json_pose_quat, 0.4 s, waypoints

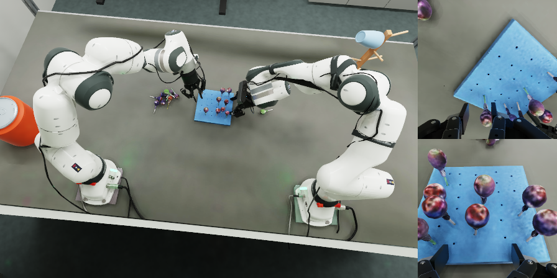R 429 -85 21, 5 67 -74, 100 -7 1, 84. L 417 90 105, -32 -31 -90, 58 -81 7, 34. Camera -200 -5 1206, 34 2 -94, 9 -100 2
{"right": {"position": [0.429, -0.085, 0.021], "rotation": [0.243, -0.681, -0.639, -0.263], "gripper": 0.084}, "left": {"position": [0.417, 0.090, 0.105], "rotation": [0.101, 0.930, 0.287, -0.205], "gripper": 0.034}}

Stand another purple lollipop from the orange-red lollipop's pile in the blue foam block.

{"right": {"position": [0.429, -0.084, 0.002], "rotation": [0.245, -0.680, -0.640, -0.259], "gripper": 0.085}, "left": {"position": [0.430, 0.156, 0.102], "rotation": [-0.035, 0.889, 0.457, 0.025]}}
